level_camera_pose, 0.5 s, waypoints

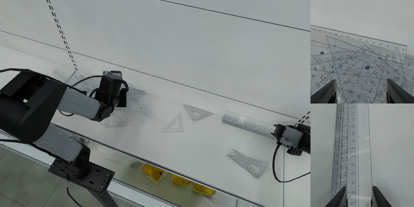R 432 678 361, -43 56 71, 30 -66 69, 27. L -153 689 537, 3 63 78, 100 1 -4, 52. Camera 725, 0 82 58, 100 0 0
R608669340457556571530434569027 L462672384503563578600501496052

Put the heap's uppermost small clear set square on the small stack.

R608669340457556571530434569042 L462672384503563578600501496044
